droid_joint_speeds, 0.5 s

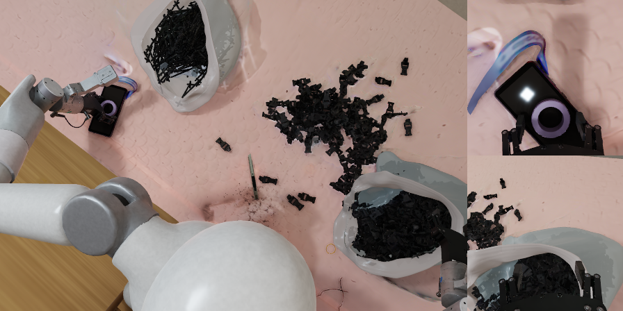R joints -5 12 25 -116 -15 55 53, 461 -317 238, 77 24 -59, 27 -96 -3, 71. L joints 61 53 -31 -79 -28 15 -41, 128 586 28, 34 -9 -94, -24 -97 1, 70. Camera 110 56 1194, 14 12 -98, 66 -75 0

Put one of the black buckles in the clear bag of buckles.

[-0.10, 0.01, -0.20, -0.09, -0.04, 0.00, 0.03, 0.46, 0.24, -0.04, -0.23, -0.18, 0.04, -0.04, -0.08, 0.00]
